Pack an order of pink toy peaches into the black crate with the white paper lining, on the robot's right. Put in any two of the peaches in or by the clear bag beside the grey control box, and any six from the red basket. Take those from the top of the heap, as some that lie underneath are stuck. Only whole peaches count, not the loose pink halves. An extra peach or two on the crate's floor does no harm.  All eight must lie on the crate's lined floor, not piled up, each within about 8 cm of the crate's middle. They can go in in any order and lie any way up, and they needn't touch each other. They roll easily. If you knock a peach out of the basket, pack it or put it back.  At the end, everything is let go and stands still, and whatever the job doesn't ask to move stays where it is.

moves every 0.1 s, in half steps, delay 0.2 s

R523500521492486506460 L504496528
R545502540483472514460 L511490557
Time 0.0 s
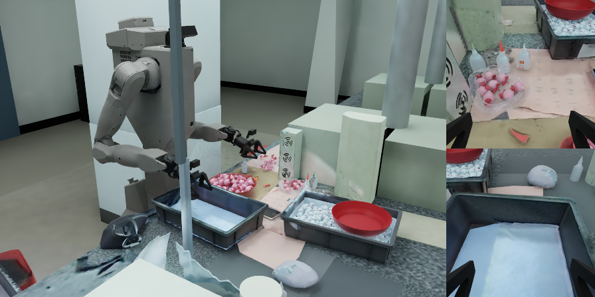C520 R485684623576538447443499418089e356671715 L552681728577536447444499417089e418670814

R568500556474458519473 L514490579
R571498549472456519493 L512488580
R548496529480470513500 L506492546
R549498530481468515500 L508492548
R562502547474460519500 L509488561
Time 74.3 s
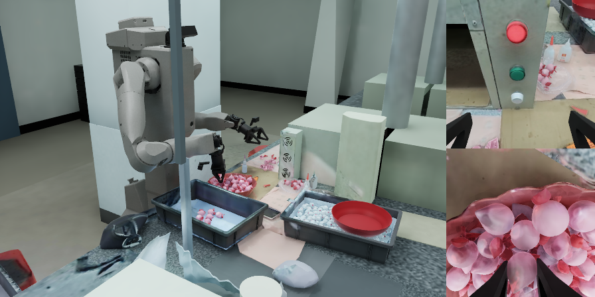C520 R500706703515599502506497600026e420644619 L559676770577535447444499417089e412663825

R488418417501522502500
R492442393500522500500
R490474372499522503500
R492492371499522503500
R493498373501522504500
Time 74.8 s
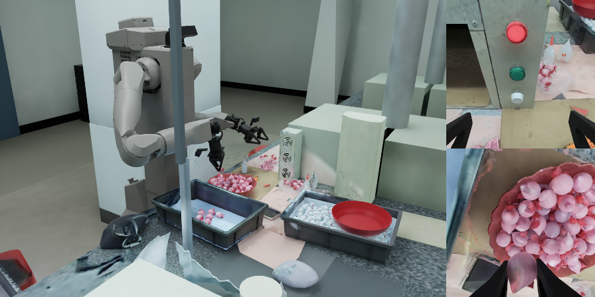C520 R497686685514599502522495597026e412634609 L559676770577535447444499417089e412663825

R493500373501522504500
R494500372499522503500
R494498372499522503500
R493506373502522503500
R496514374502522503500
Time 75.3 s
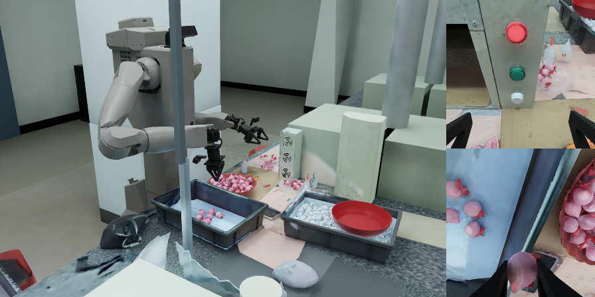C520 R496687657511599502539494592026e397624601 L559676770577535447444499417089e412663825

R496538378501522504500
R498560388501522504500
R501582418499522503500
R499600448502520503500
R501592483503514505500
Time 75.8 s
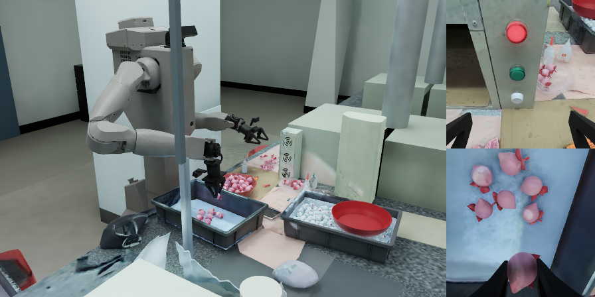C520 R496697628510600500556494583026e390620600 L559676770577535447444499417089e412663825

R503574501502510503500
R510548508
R507534503
R504522499
R503516498
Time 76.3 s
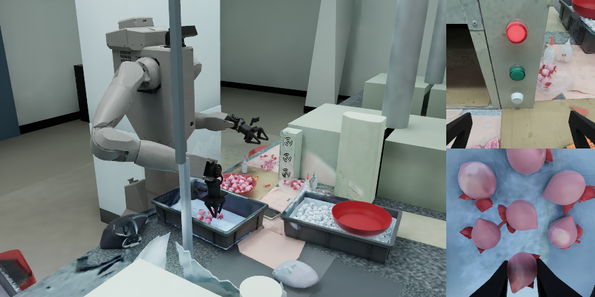C520 R496714627507600502561494579026e391626602 L559676770577535447444499417089e412663825

R504510499
R501508502
R501504502502500499516
R502502499500500500516
R501500497500500500511
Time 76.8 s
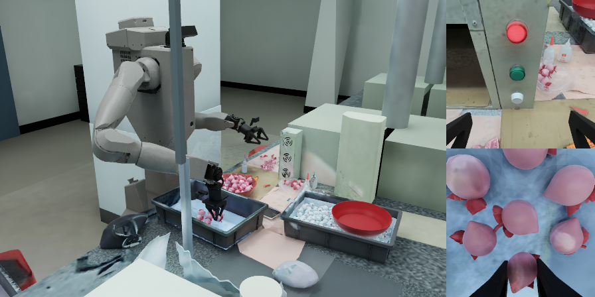C520 R497717627508600502562493579030e392627603 L559676770577535447444499417089e412663825

hold
hold
hold
R499474498
R498448497500498500500
R501412509499486498500
